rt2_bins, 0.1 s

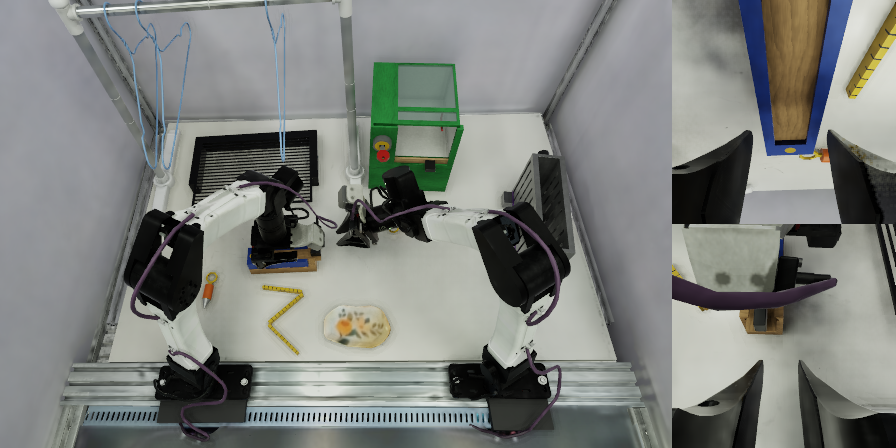R 306 16 95, -2 93 -36, 100 3 2, 26. L 281 196 62, -4 2 -100, -100 -5 3, 62. Camera -174 -13 980, 50 4 -87, 0 -100 -4

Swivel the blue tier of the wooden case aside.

0 128 126 129 128 128 128 180 128 128 130 128 128 128 74
